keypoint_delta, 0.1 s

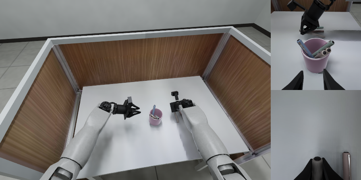R 271 831 568, -15 82 55, 97 1 25, 14. L 14 720 462, 92 36 16, 17 0 -99, 29. Base. Camera 879, -1 75 66, 100 1 0

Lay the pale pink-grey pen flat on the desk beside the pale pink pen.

R499510504506500501496500498 L500500500501500496499500504
